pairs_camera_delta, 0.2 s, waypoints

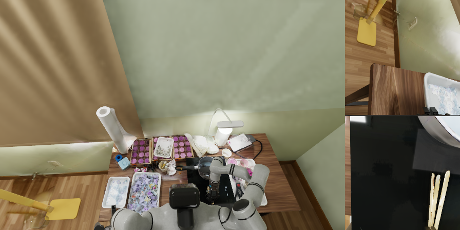R 253 555 1070, 3 87 49, 98 -11 14, 1. L -376 587 1052, -40 3 91, 1 -100 4, 5. Camera 1276, -3 -63 -78

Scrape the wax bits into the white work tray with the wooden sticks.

R: position x=+0 y=+0 z=-1 grip=-1 | L: position x=-12 y=+14 z=+15 rotation rx=+0.3 ry=-0.6 rz=-1.2 grip=-5
